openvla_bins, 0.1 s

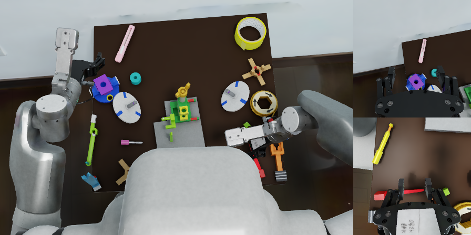R 195 83 1238, -40 32 86, -21 -94 26, 36. L -228 -149 1073, 6 -61 79, 100 9 -1, 70. Camera 1291, 0 -28 -96

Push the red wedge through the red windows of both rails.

135 137 127 128 136 124 133 128 128 128 128 128 128 255
